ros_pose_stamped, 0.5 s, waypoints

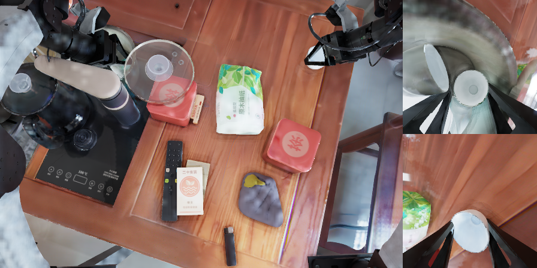R 495 -278 32, 12 48 -87, 31 -85 -43, 55. L 494 211 39, 11 -48 -87, -6 -88 47, 61. Camera 163 30 626, 25 -3 -97, -4 -100 2
right_pose: {position: {x: 0.4954, y: -0.2779, z: 0.0319}, orientation: {x: -0.956, y: -0.135, z: -0.097, w: 0.240}}
right_gripper: {position: 0.0548}
left_pose: {position: {x: 0.4945, y: 0.2106, z: 0.0389}, orientation: {x: 0.967, y: -0.013, z: 0.062, w: 0.245}}
left_gripper: {position: 0.0612}

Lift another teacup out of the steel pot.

right_pose: {position: {x: 0.4953, y: -0.2780, z: 0.0320}, orientation: {x: -0.956, y: -0.136, z: -0.097, w: 0.240}}
right_gripper: {position: 0.0507}
left_pose: {position: {x: 0.4953, y: 0.2093, z: 0.0391}, orientation: {x: 0.968, y: -0.010, z: 0.063, w: 0.244}}
left_gripper: {position: 0.0460}
